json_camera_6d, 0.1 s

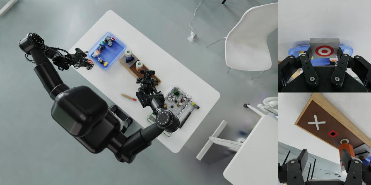R 61 -93 1153, 10 -30 95, -99 -10 7, 66. L -386 -235 1308, 29 -14 95, -72 -68 11, 62. Camera 1316, 0 -18 -98
{"right": {"position": [0.061, -0.093, 1.153], "rotation": [-0.071, 0.949, 0.306, -0.992, -0.098, 0.073], "gripper": 0.066}, "left": {"position": [-0.386, -0.235, 1.308], "rotation": [-0.630, 0.716, 0.301, -0.722, -0.683, 0.115], "gripper": 0.062}}

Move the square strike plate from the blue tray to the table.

{"right": {"position": [0.081, -0.063, 1.150], "rotation": [-0.115, 0.964, 0.241, -0.986, -0.141, 0.093], "gripper": 0.066}, "left": {"position": [-0.365, -0.228, 1.300], "rotation": [-0.695, 0.645, 0.318, -0.641, -0.756, 0.134], "gripper": 0.021}}
